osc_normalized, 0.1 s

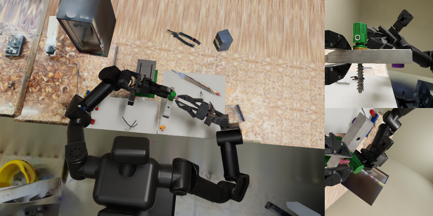R 383 -179 237, 36 93 -6, 81 -28 52, 20. L 419 -135 195, -13 -97 -19, -19 22 -96, 26. Camera -20 -146 1445, 28 3 -96, 13 -99 0

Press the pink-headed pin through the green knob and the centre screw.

[0.000, 0.000, 0.000, 0.000, 0.000, 0.000, 0.61, 0.000, 0.000, 0.000, 0.000, 0.000, 0.000, 1.00]
